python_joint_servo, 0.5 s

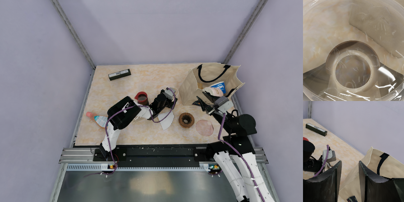R joints 12 19 30 2 -24 -16, 221 -197 328, 79 58 20, 50 -79 36, 30. L joints -49 123 60 47 -9 -2, 382 -94 39, 74 -62 -28, -64 -77 1, 76. Camera -106 20 854, 50 3 -87, 1 -100 -3
right.servo_j([0.204, 0.334, 0.530, 0.039, -0.421, -0.286])
right.gripper.move(0.030)
left.servo_j([-0.861, 2.151, 1.052, 0.820, -0.152, -0.035])
left.gripper.move(0.076)

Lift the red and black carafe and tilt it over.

right.servo_j([0.204, 0.334, 0.530, 0.039, -0.419, -0.287])
left.servo_j([-0.865, 2.132, 1.036, 0.834, -0.158, -0.034])
left.gripper.move(0.087)
